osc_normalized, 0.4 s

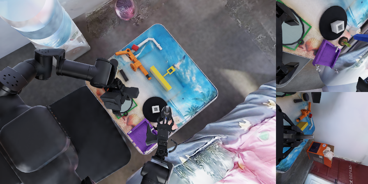R 464 -187 216, 74 63 -23, 67 -73 14, 14. L 305 -48 60, -12 -64 -76, -79 -41 46, 105. Camera 313 -153 1497, 7 9 -99, 78 -62 0

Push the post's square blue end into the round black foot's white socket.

[-0.053, 0.072, -0.003, 0.150, -0.053, -0.044, 1.00, 0.002, 0.001, 0.000, 0.000, 0.000, 0.000, -1.00]
